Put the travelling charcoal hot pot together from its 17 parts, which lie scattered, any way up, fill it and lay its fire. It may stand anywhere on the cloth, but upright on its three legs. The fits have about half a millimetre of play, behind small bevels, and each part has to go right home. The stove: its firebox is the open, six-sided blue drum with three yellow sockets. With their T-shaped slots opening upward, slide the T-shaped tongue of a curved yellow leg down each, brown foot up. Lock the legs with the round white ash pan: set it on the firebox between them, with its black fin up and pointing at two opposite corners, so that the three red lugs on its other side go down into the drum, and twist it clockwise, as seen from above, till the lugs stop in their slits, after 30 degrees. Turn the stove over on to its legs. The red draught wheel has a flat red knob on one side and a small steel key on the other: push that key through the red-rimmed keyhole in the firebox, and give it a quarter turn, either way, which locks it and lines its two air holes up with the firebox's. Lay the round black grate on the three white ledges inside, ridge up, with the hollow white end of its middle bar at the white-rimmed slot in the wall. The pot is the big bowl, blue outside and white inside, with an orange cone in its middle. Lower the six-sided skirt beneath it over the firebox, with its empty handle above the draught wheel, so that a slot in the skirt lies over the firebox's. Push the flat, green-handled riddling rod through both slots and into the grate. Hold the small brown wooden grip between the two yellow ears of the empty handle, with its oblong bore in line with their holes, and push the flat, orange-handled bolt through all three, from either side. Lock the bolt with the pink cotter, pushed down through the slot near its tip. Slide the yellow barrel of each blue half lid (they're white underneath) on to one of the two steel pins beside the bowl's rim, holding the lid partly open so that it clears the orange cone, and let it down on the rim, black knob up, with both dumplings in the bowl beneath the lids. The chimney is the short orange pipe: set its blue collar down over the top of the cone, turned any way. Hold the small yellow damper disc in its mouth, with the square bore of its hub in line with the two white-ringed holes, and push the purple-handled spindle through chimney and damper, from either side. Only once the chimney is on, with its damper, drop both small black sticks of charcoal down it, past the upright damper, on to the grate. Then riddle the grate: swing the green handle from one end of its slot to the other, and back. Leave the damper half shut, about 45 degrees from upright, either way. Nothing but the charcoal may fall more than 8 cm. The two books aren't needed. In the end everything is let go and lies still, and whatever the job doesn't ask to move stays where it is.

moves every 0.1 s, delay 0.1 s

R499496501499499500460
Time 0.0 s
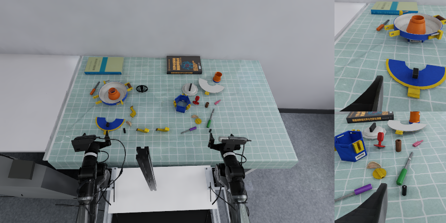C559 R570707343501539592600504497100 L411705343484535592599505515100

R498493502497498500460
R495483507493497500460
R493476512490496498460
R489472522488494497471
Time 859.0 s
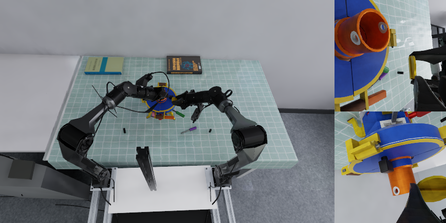C559 R510688381419553527456478413039 L500676380573561530567427486020

R500497500
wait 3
L502501500
L503502501
L506505503
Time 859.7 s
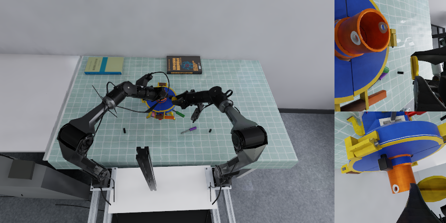C559 R510687381419552527456477413039 L500677380573562530567427486020

L510507505
L512509506
L514509507
L513507506
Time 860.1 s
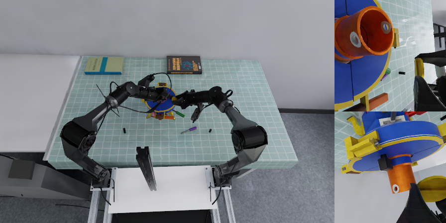C559 R510687381419552527456478413039 L502680381573562529568427487020

L512506506
L508502504
L508501504
L508501504
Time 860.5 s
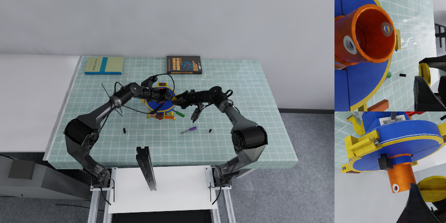C559 R510687381419552527456478413039 L505683382573562529568428487020

L508502504
L508503504
L508503504
L506501503
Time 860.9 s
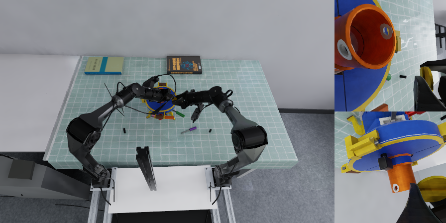C559 R510687381419552527456478413039 L507684383573562529568428487020

L505500503
L505499502
L504498502
L503498501
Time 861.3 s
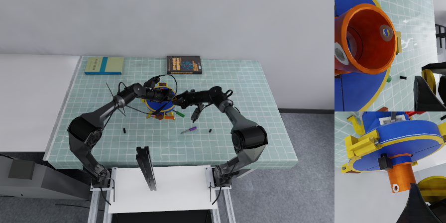C559 R510687381419552527456478413039 L508685383573562529568427487020

L502498502
L502498502
L502498501
L502498501
L502498501
L502498501
L502498501
L502498501
hold
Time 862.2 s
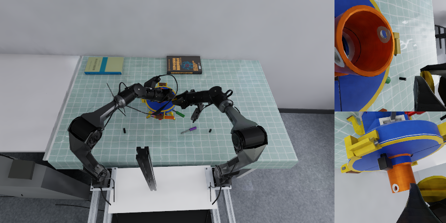C559 R510687381419552527456478413039 L508685384573562530567427486020

hold
hold
hold
L500500500499500500481
L500500500499500500481
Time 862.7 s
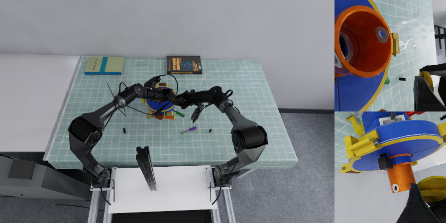C559 R510687381419552527456478413039 L509685384573562530567427486014

L500500500499500500494
hold
hold
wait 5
R499500500500500500514
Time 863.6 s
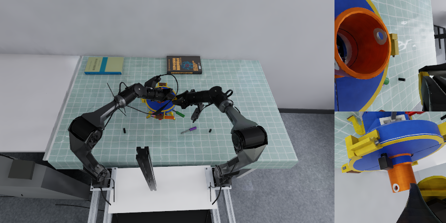C559 R510687381419552527456477413039 L509684384573561530567427486003

R500500500500500500514
R500500500500500500511
hold
hold
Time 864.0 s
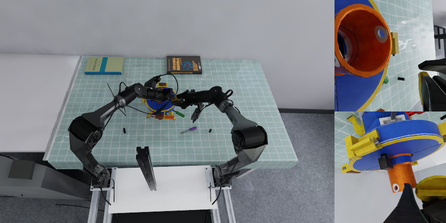C559 R510687381419552527456477413051 L509684384573562530567427487003

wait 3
R502499500
R505497499
R512493497
R517490496
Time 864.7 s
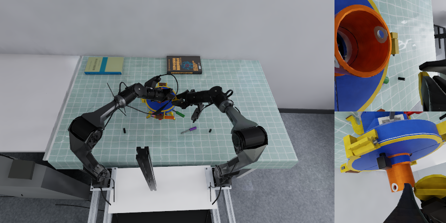C559 R511686380419552527457477413051 L509684384573562530567427487003

R521489495
R522490494
R518493494
R514496496
